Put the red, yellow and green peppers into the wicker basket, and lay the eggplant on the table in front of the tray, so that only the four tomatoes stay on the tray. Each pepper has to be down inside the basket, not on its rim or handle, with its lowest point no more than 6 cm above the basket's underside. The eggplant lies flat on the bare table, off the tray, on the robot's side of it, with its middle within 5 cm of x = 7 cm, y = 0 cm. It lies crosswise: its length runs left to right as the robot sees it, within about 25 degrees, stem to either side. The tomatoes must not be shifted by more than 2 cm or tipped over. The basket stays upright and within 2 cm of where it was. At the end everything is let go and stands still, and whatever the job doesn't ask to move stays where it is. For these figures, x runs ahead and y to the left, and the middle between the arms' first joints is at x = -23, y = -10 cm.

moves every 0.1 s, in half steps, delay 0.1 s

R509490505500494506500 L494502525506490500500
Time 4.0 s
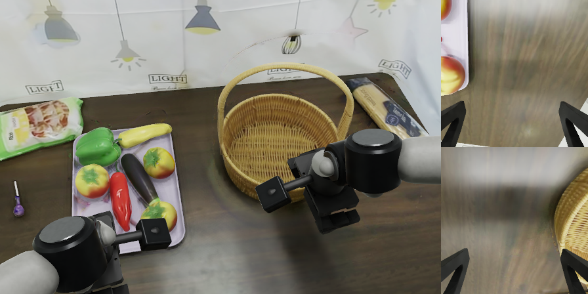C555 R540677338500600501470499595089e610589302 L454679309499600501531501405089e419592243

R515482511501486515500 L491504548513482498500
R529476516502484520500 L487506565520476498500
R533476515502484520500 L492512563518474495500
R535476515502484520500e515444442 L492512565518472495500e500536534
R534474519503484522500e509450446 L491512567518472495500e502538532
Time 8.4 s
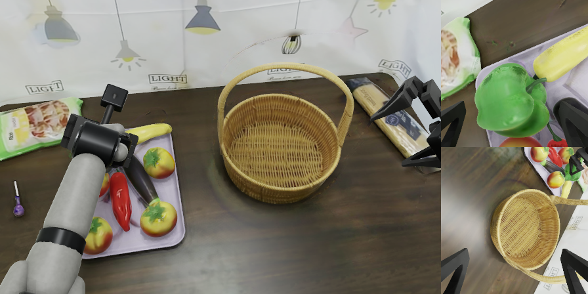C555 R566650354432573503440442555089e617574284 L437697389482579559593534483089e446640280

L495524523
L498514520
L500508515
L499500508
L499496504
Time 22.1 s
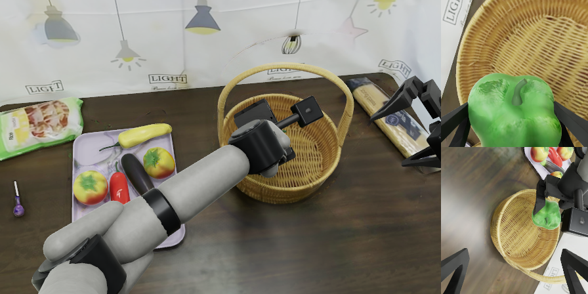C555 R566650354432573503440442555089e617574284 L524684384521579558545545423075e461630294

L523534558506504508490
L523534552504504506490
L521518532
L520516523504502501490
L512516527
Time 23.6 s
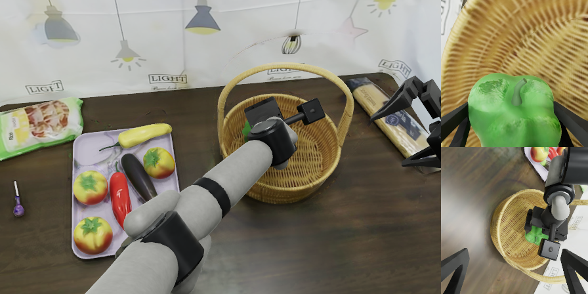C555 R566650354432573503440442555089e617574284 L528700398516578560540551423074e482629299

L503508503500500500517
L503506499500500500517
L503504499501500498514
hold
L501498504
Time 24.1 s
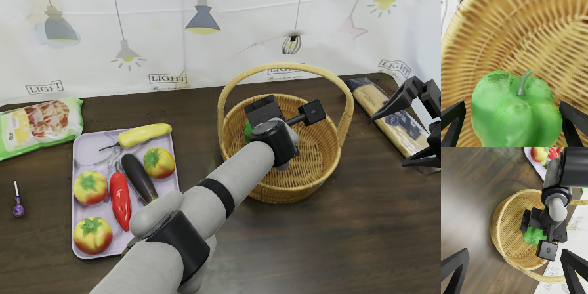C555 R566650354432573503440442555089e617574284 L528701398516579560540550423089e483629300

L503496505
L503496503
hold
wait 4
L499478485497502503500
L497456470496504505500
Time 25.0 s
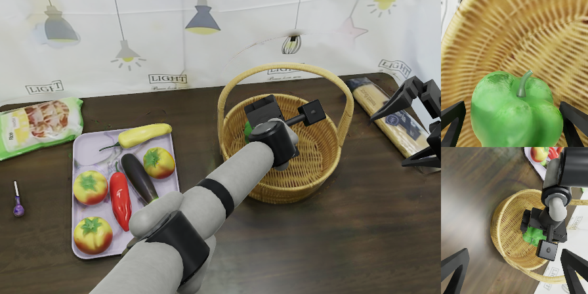C555 R566650354432573503440442555089e617574284 L528700397516579559540550423089e482628300

L499458464487510515500
L498476468478516522500
L493480468479520527500
L493470468483524526500
L477458459490528524500
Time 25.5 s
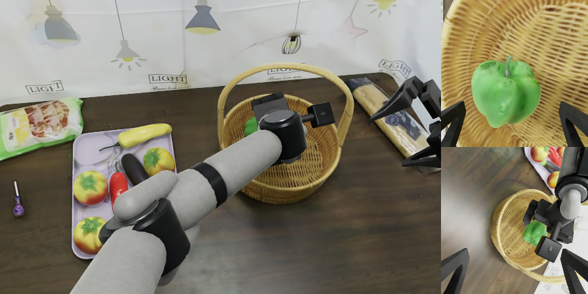C555 R566650354432573503440442555089e617574284 L529692389510588546519544412089e475619300

L464448455497528522500
L443454456501524523500
L438458459500522521500
L438462459500522519500
L441464460501524517500
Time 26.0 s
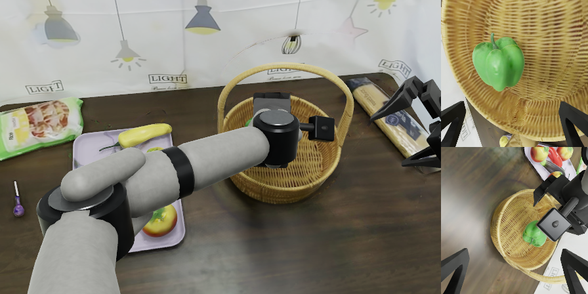C555 R566650354432573503440442555089e617574284 L521679378506589545489546412089e462605298

L436478458496526518496
L430484463496526518500
L424496469494526517491
L423504473494528517494
L421514477492526518491
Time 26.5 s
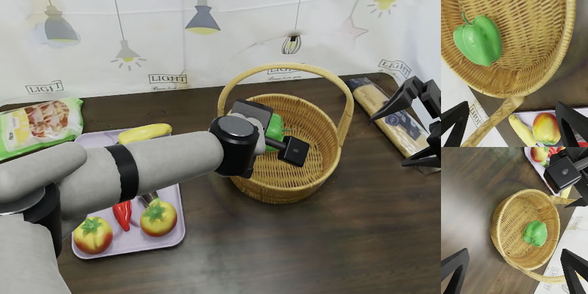C555 R566650354432573503440442555089e617574284 L507676370506591541461540417079e450593291

L423518477490524518494
L425518480491524516492
L419518482491524514495
L415520483491524516492
L417518484491524516495
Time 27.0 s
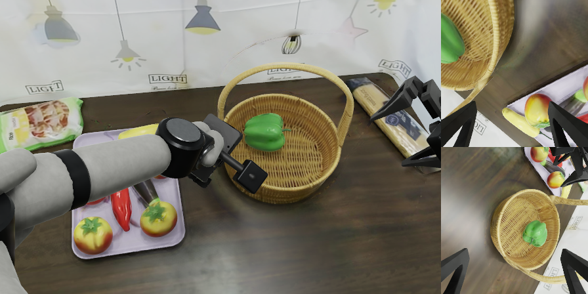C555 R566650354432573503440442555089e617574284 L491681364505594533437529428066e444588285

L421512483491524516493
L419510482491524514500
L420508481493524515493e481494479
L420508481493524515495
L422508481492524512500
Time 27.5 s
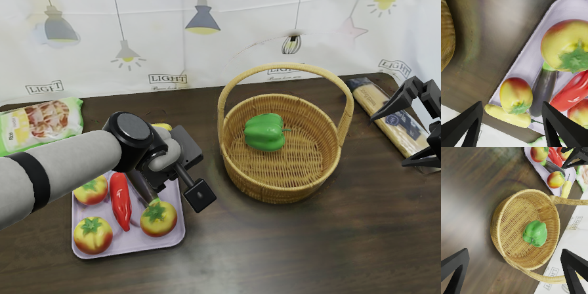C555 R566650354432573503440442555089e617574284 L473684359500597525418514444054e441585281

L425506484492524512500
L426508482494524513500
L430508484494524511500
L453506489496514507500
L463510492496510505500
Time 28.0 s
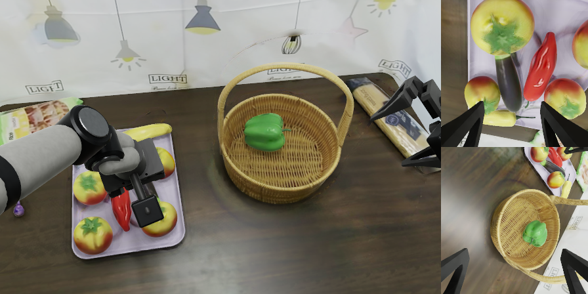C555 R566650354432573503440442555089e617574284 L457686356495598520408504461053e439585280

L467516491496514505500
L463518492496512505500
L475518492497508503500
L493520496
L497520501
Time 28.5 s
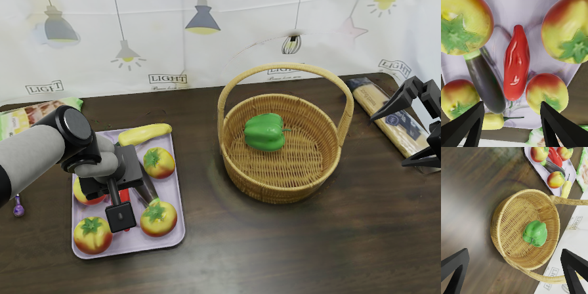C555 R566650354432573503440442555089e617574284 L450689355494598519405500469053e439587281

L499520502
L500516500498502499500
L500514500
L499512502
L499512502
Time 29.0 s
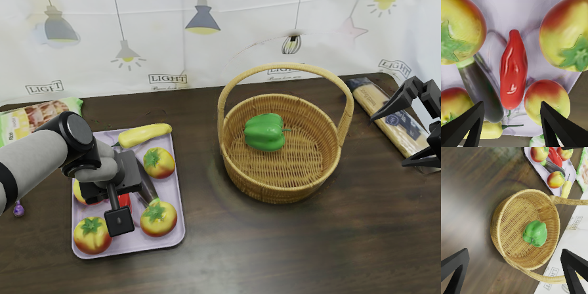C555 R566650354432573503440442555089e617574284 L449693354493598517405499469053e440589282

L501510503
L501508503
L503502503
L503500503
L503500503
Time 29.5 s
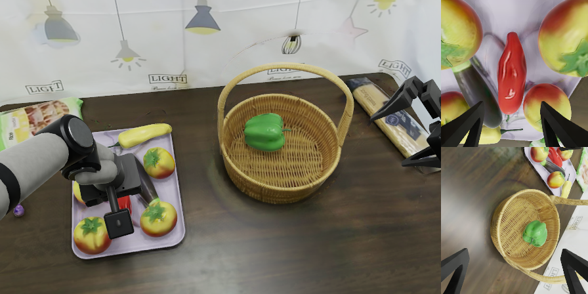C555 R566650354432573503440442555089e617574284 L449694354494598517405499470053e441592283

L503498503
L503498503
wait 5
L501522504
L499544510500502500500
L499560508
L501562504
L502550507
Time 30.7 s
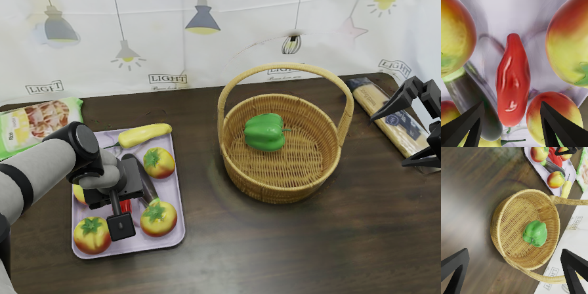C555 R566650354432573503440442555089e617574284 L449704356494598517404499471053e442597285

L499540508
L500526506
L499518502
L497510501500500500460
L497504503500500500460
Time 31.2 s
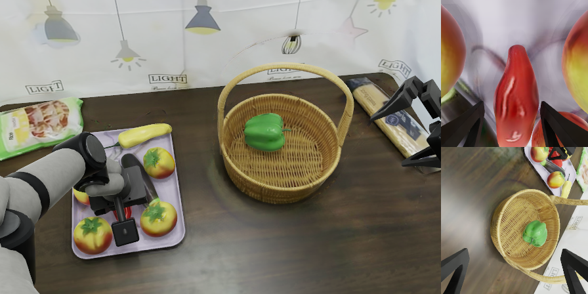C555 R566650354432573503440442555089e617574284 L449710357495598517404500471039e444602288

L497500501500500500461
L498502499500500500468
L498502499499500502468
L498502499499500502468
L500488500
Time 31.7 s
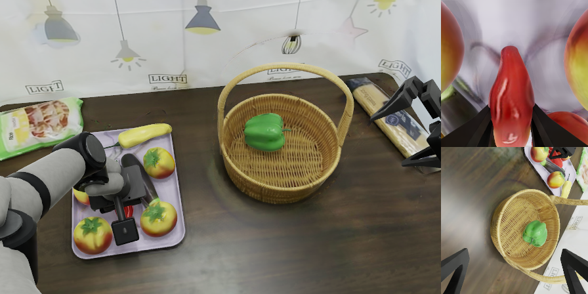C555 R566650354432573503440442555089e617574284 L449710358495598517404500471033e444602288

L503476499
L503456497
L504440495
L501432490
L504430487
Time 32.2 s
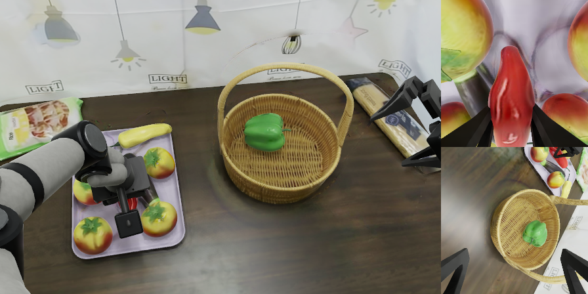C555 R566650354432573503440442555089e617574284 L452699358495598518404501471033e443596286

L499458489
L494484494
L492502491
L492504491
L492504491
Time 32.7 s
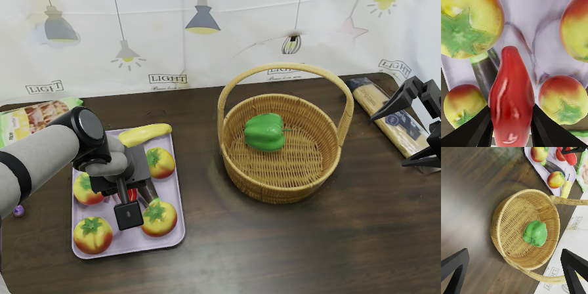C555 R566650354432573503440442555089e617574284 L454693358495598519404501471033e442590284

L492504491
L496504494
L497502497
hold
hold
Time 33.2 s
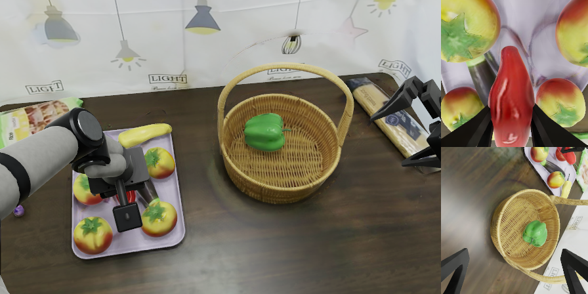C555 R566650354432573503440442555089e617574284 L453693357494598518404500471033e442590284

hold
L523484499503492499490
L546468500503482499490
L563462508504478499490
L564462516508478501490
L569472514509478499490
L572480513509478499490
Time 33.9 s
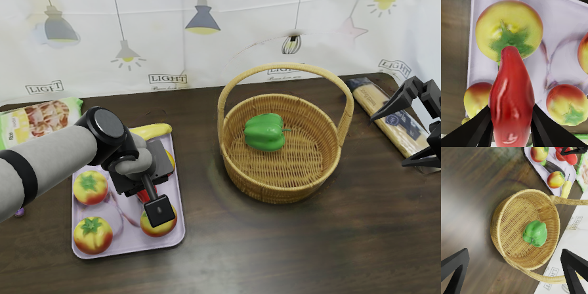C555 R566650354432573503440442555089e617574284 L466687357492598519412502453033e442587283

L569486514506476500490
L577486514507478498490
L579486515508478496490
L580488513506478496490
L579486515506476496490
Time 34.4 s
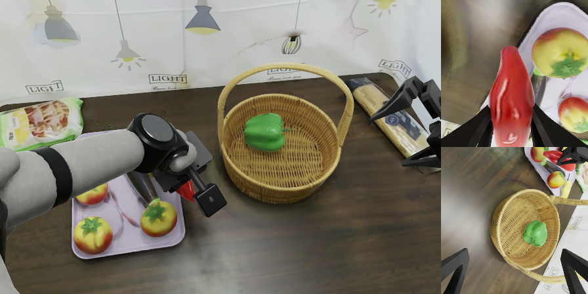C555 R566650354432573503440442555089e617574284 L482685359488597521424505435033e446587286

L583488516506476496490
L584490512504478493490
L584488512502478492490
L583488510502478492490
L583490510502478492490e533530527
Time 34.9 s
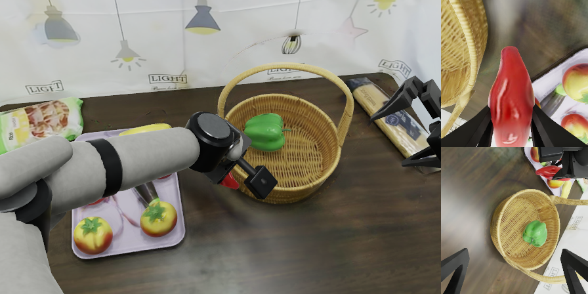C555 R566650354432573503440442555089e617574284 L502682362488597521443511419033e454591293

L581492509503478490490e536532526
L580492511503480490490
L582494514501480490490
L581496518500480487490
L575508522499478485490
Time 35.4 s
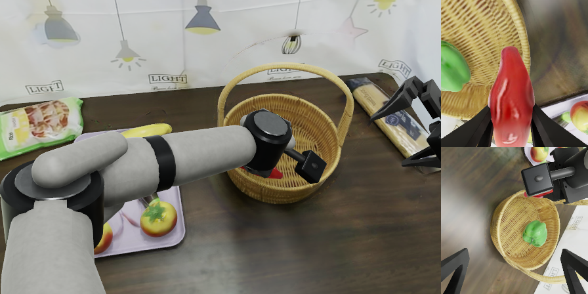C555 R566650354432573503440442555089e617574284 L519681365492598520457515411033e463598298

L571516527497478482490
L557526537499480479490
L547536544497482476490
L530548545499486479490
L521550540499490483490
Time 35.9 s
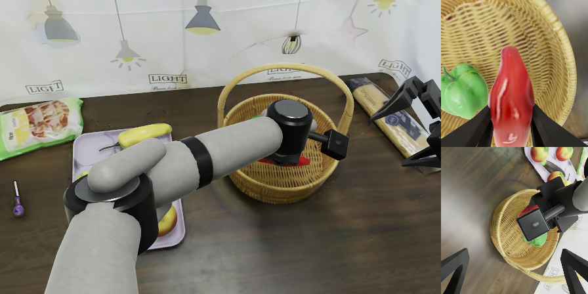C555 R566650354432573503440442555089e617574284 L529690373506599515476516404033e473608302

L519532525501496490490
L517524518502498492490
L513524519504498495490
L513524519504500495490
L506522514503498497490
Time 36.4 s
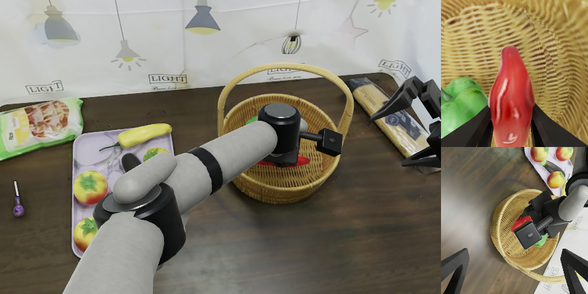C555 R566650354432573503440442555089e617574284 L531699377511598514480516403033e478615302

L506512513
L511508512503500497490
L511506512
L505506510
L506506508
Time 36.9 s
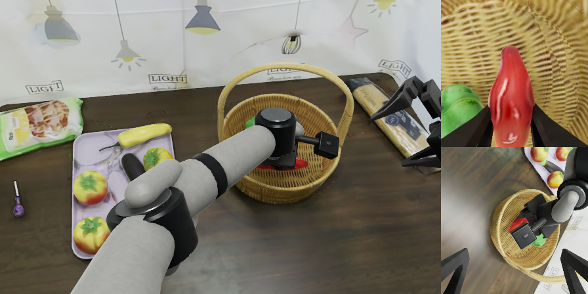C555 R566650354432573503440442555089e617574284 L531703378512598513481516403033e481617302

L508504509
L507504511
L507502511
L506498508504500499515
L506496508504500499515
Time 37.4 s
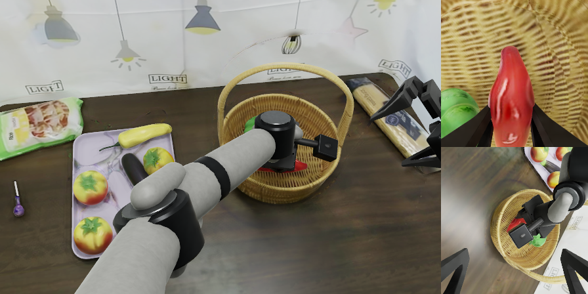C555 R566650354432573503440442555089e617574284 L531705378512598514481516403033e482618302

L504496508504500499514
L504496508
L504494508
L503496505
L503498503
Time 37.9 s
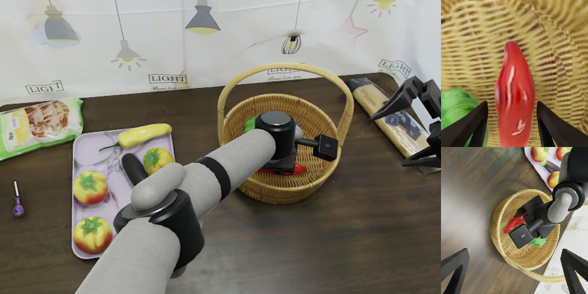C555 R566650354432573503440442555089e617574284 L531705379512598515481517403046e482619302

hold
hold
hold
hold
L496474501
L492448499
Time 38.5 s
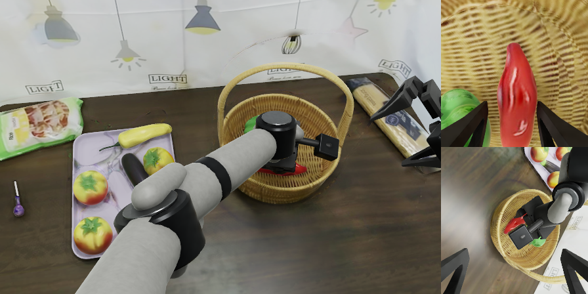C555 R566650354432573503440442555089e617574284 L532704379513598516481518404046e480616302

L471422493498508506500
L449416483496514511500
L428434481497516516500
L422454481499516516500
L424474474499518516500
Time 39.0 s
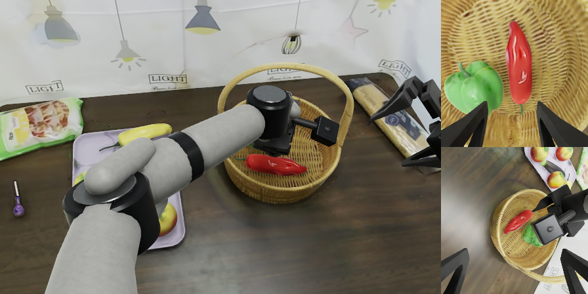C555 R566650354432573503440442555089e617574284 L524684377508598516468518407046e469606301

L428480468498520514500
L429484467498520512500
L426486468498518512500
L424496469499520510500
L423500473499520510500
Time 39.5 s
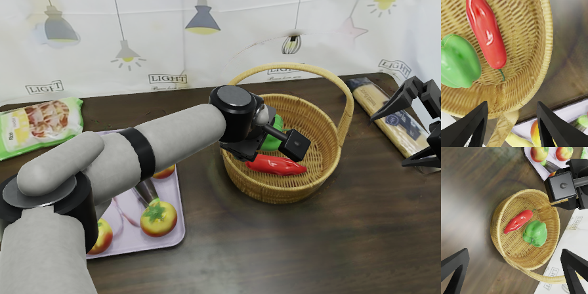C555 R566650354432573503440442555089e617574284 L507681369502599515448514416046e455598295

L421508477499518510500
L423512484499520508500
L425512486498520508500
L422514488498518508500
L423512490496518507500
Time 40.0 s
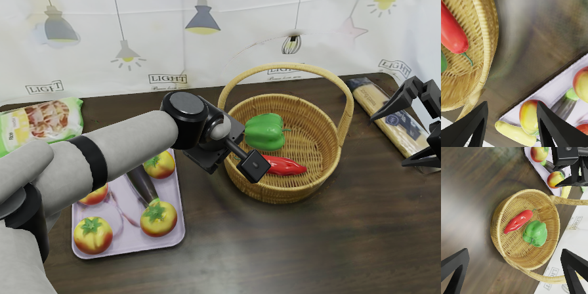C555 R566650354432573503440442555089e617574284 L493683365500599514433511426046e448594290

L417512490496518507500
L419508491496518507500
L421506489496518507500
L421506489496518507500e478502484
L425506491496516507500e482504486
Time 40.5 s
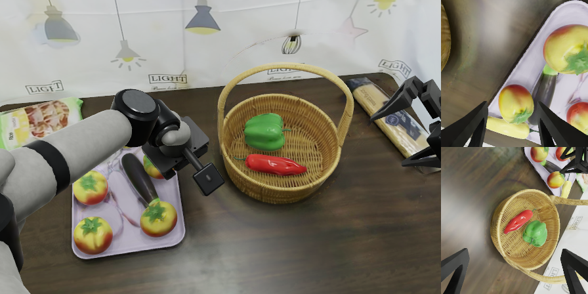C555 R566650354432573503440442555089e617574284 L476685363496599511420504440046e443593287

L449506494497508503500
L460518493497506503500
L466522493497508501500
L464522495497508501500
L478516497
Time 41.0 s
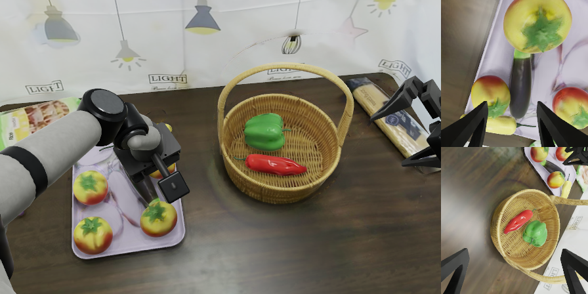C555 R566650354432573503440442555089e617574284 L465688362495599510416501446046e441595286

L486516498
L496518499
L500518500
L498516499
L498512499
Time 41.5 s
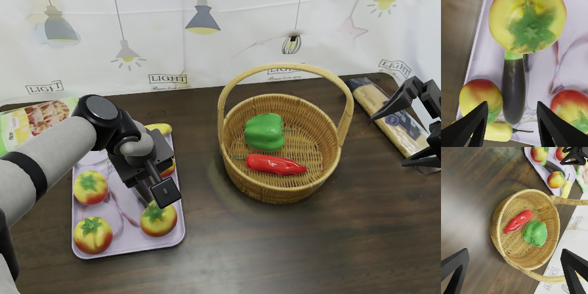C555 R566650354432573503440442555089e617574284 L463692362494599510416501446046e442597286

L498512499
L498512499499502502500
L500512500
L501508498
L499504497
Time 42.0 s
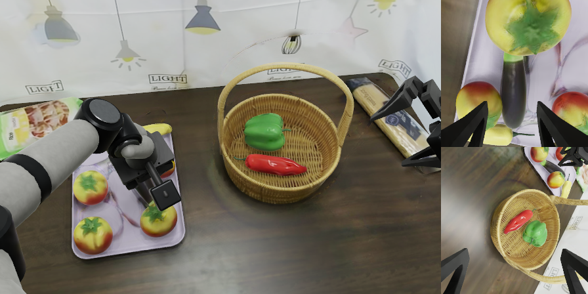C555 R566650354432573503440442555089e617574284 L463695362494599510415500447046e442599287

hold
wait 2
L496522501498502499500
L492544504500504500500
L496560501
L503562499
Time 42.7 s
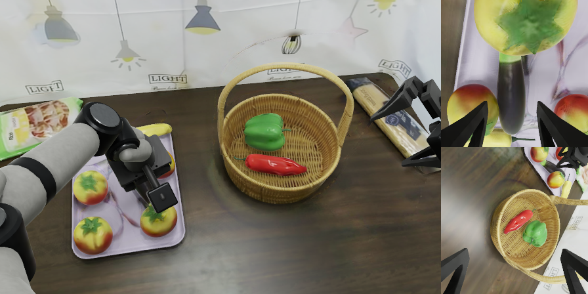C555 R566650354432573503440442555089e617574284 L460701363493599510414500448046e444603289

L506548502
L506538502
L504526501
L502520501
L503510499498500499460
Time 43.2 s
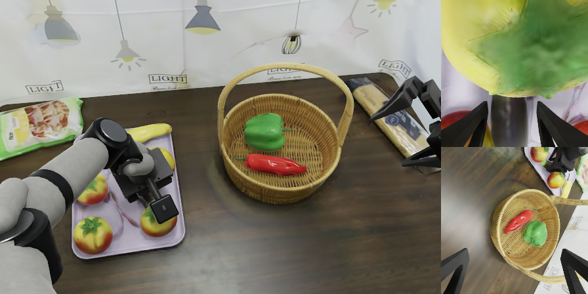C555 R566650354432573503440442555089e617574284 L461710364494599510414500448046e447609291

L503504499498500499460
L502500501500502500468
L500500500500500500476
L501500498500500500476
L501500498500500500476
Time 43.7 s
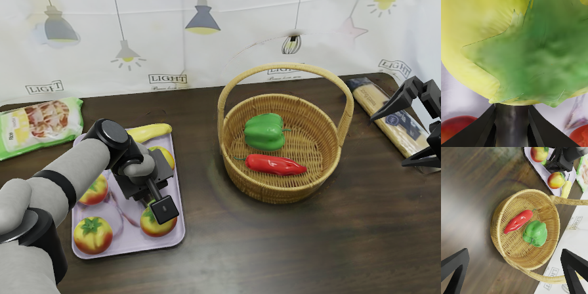C555 R566650354432573503440442555089e617574284 L461710364494599510414500449025e447608291

L490490499
L485478501
L486456498
L490438497498500499490
L503430490
L509430484
L506458489
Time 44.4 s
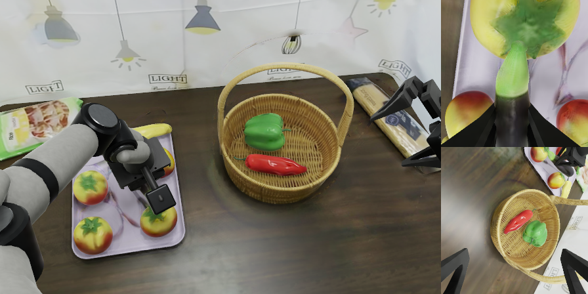C555 R566650354432573503440442555089e617574284 L463696362496600509413501450025e444602288

L492484499
L490500499
L491504495
L493502496
L493502496
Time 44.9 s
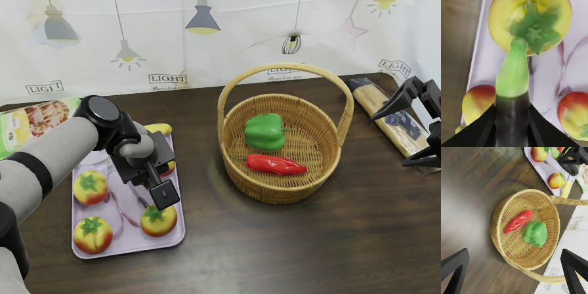C555 R566650354432573503440442555089e617574284 L463694363496599510413501450025e443599287

L495502496
hold
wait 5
L505488485500484500490
L510478468500470500490
L512472456499464502490
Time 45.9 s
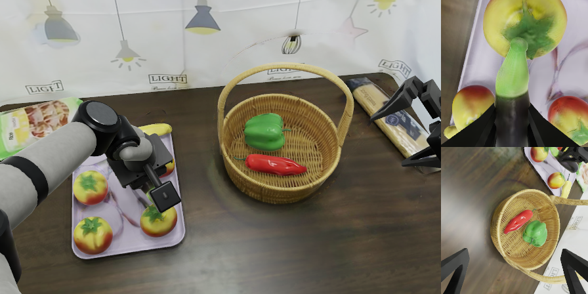C555 R566650354432573503440442555089e617574284 L464693357494600508422500437025e440596284

L509470459501462503490
L510480455502464501490
L513486454502464501490
L513492452499462502490
L515496452500464500490
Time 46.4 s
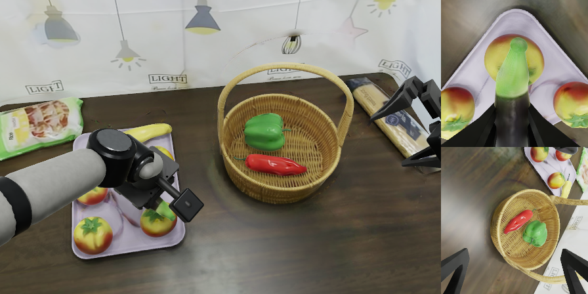C555 R566650354432573503440442555089e617574284 L466690347491599506446500416025e435591277

L519500454502464501490
L519506454502462501490
L524508457503464499490
L525510462504464499490
L524518459503464499490
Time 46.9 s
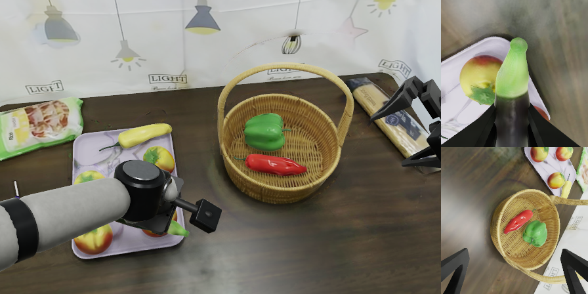C555 R566650354432573503440442555089e617574284 L470691335488599503478500403025e433592275

L526522458501466498490
L529524461503466499490
L533524464503464499490
L537532464503464497490
L534536471503468497490
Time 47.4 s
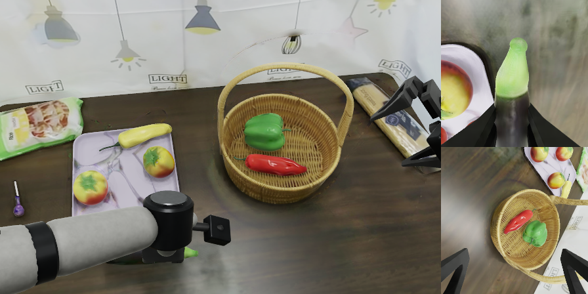C555 R566650354432573503440442555089e617574284 L475699323487599498515500401025e433602276

L524528478501482498490
L521526488503488499490
L517524499504490499490
L518528495503490499490
L514524494503492499490
